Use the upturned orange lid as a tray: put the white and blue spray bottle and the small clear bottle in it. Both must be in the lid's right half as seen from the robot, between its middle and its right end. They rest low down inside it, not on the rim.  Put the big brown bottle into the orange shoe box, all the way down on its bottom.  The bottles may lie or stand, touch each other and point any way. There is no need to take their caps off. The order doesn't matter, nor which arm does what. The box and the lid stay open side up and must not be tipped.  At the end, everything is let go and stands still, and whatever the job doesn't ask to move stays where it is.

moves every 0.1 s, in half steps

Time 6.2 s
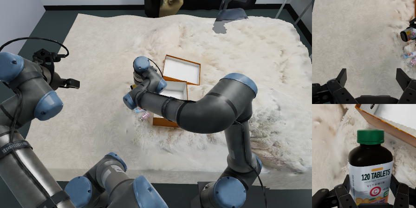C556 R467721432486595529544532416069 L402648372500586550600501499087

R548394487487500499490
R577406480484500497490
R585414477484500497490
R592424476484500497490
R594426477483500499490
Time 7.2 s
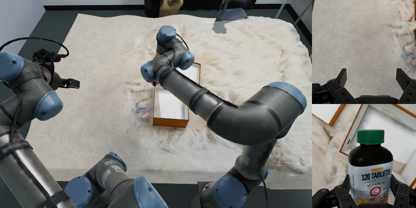C556 R499692423490599510545513412069 L402648372500586550600501499087

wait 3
R516546499490498498490
R555650490465498490490
R594740473441498489490
R591722465443500489490
R551616475469500497490
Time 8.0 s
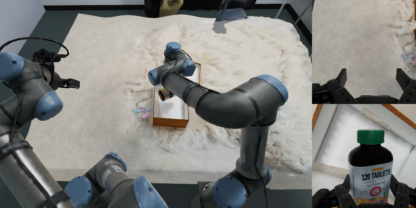C556 R512726419495598480546485412069 L402648372500586550600501499087

R515534491490500498490
hold
hold
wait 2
R500514500
R500524500
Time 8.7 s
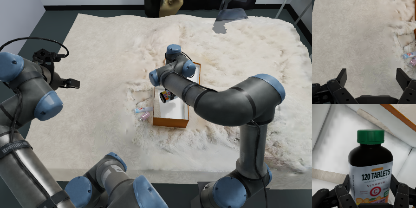C556 R514729419496597478546482413069 L402648372500586550600501499087

R500534500
R500534500
R500534500
R503534499
R503534499
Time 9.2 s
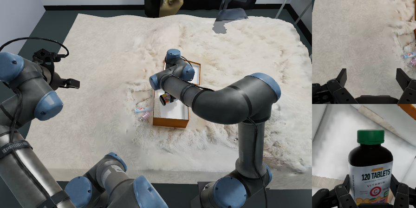C556 R514736419496597478546482413069 L402648372500586550600501499087

R503532499
R503532499
R503534499
R503536499
R502534501
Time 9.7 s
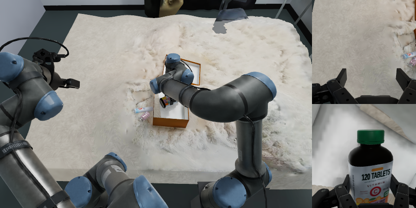C556 R514743419496597478546482413069 L402648372500586550600501499087

R502526501
R502520501
R503510499500500500514
R503506499500500500514
R503502499500500500514
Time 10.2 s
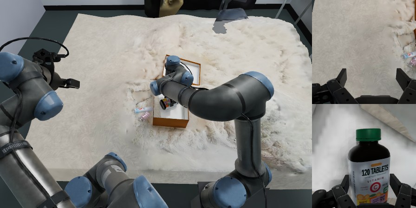C556 R514747419496597478546482413078 L402648372500586550600501499087

R502500501500500500508
hold
hold
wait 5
R495456502
R492412503
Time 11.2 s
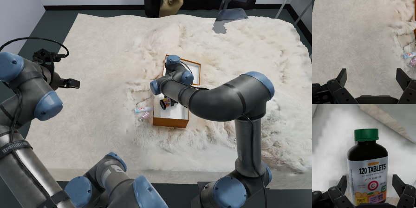C556 R514743419496597478545482413082 L402648372500586550600501499087

R480380500503502497466
R469382495507504494466
R452390485509506491468
R442394478510506492486
R427404467509504491500
